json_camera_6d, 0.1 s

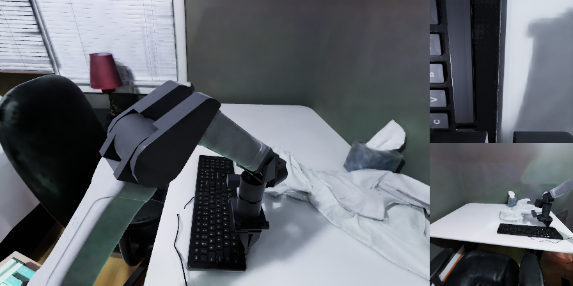R 78 262 531, -5 86 50, 100 2 5, 0. Camera 507, 3 -86 -51
{"arm": {"position": [0.078, 0.262, 0.531], "rotation": [-0.034, -0.505, 0.862, 0.998, 0.024, 0.053], "gripper": 0.000}}

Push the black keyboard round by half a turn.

{"arm": {"position": [0.038, 0.264, 0.523], "rotation": [0.050, -0.481, 0.875, 0.994, 0.112, 0.005], "gripper": 0.000}}
